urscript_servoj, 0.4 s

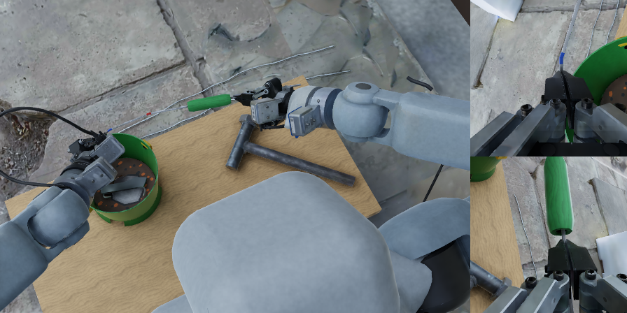R joints -44 13 -16 121 9 -14 -12, 475 -176 395, 67 49 -56, 70 -18 69, 3. L joints -12 -29 75 -117 -40 31 -11, 524 105 369, 68 -38 -63, -73 -34 -59, 2. Camera -29 67 1481, 33 -16 -93, -43 -90 0
servoj([-0.7622, 0.2273, -0.2824, 2.1127, 0.1540, -0.2462, -0.2071]) # right
rq_move(248) # right
servoj([-0.2123, -0.5121, 1.3122, -2.0342, -0.6899, 0.5438, -0.1965]) # left
rq_move(250) # left

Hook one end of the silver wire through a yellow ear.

servoj([-0.8315, 0.2308, -0.2951, 2.1556, 0.1975, -0.3014, -0.0547]) # right
rq_move(255) # right
servoj([-0.0939, -0.5274, 1.2373, -2.0413, -0.9588, 0.4541, -0.4304]) # left
rq_move(255) # left
